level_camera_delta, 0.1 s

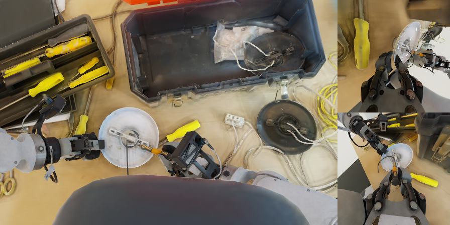R -12 933 64, -83 39 40, 53 31 79, 13. L -163 976 88, 72 68 16, 66 -74 15, 5. Camera 1027, 0 99 17, 100 0 0

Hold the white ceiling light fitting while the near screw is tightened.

R500501500498501500487 L500500500500500500495
